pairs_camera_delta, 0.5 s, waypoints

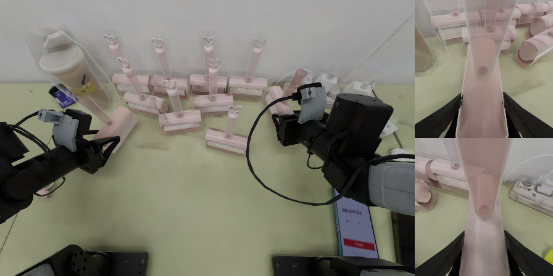R 205 -59 459, -18 -49 86, 98 -20 9, 46. L -255 -2 435, 37 -45 81, 91 34 -23, 46. Camera 451, -1 -43 -90

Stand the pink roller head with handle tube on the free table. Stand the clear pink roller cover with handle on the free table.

R: position x=-5 y=+36 z=-17 rotation rx=-1.5 ry=-4.4 rz=-8.7 grip=-3 | L: position x=+6 y=+19 z=-7 rotation rx=-0.5 ry=+1.6 rz=+1.9 grip=-3
